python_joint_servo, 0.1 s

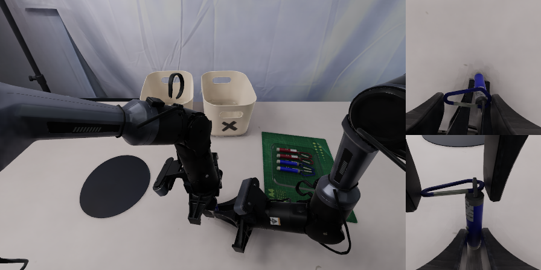R joints 27 123 -19 -40 -67 -4, 223 -45 22, 32 80 -50, 92 -38 -2, 12. L joints -49 111 -72 -15 51 -116, 219 -19 75, -6 -22 -97, 97 -26 0, 45. Camera -9 1 493, 74 -1 -68, -1 -100 0
right.servo_j([0.478, 2.141, -0.326, -0.694, -1.175, -0.069])
right.gripper.move(0.012)
left.servo_j([-0.860, 1.942, -1.250, -0.256, 0.891, -2.022])
left.gripper.move(0.045)

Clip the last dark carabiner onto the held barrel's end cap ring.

right.servo_j([0.489, 2.142, -0.329, -0.701, -1.161, -0.086])
right.gripper.move(0.000)
left.servo_j([-0.867, 1.995, -1.265, -0.248, 0.915, -2.021])
left.gripper.move(0.058)
